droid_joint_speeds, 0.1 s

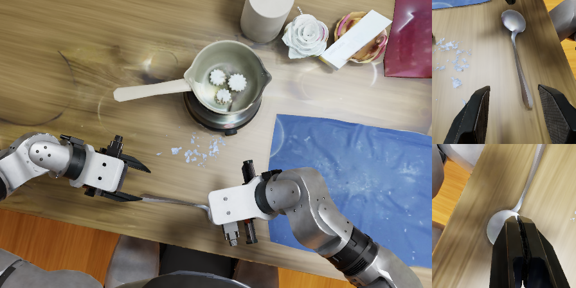R joints -36 -42 46 -28 -2 36 71, 156 -14 57, -25 55 -80, 91 41 0, 0. L joints -36 82 -73 2 -40 -32 -49, 166 120 59, -6 -83 -56, -100 8 -1, 40. Camera 141 33 870, 14 -2 -99, 21 -98 5

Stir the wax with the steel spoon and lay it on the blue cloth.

[0.05, -0.11, 0.00, -0.04, 0.06, -0.07, -0.05, 1.00, 0.00, 0.00, -0.01, -0.11, 0.04, 0.08, 0.09, 0.51]
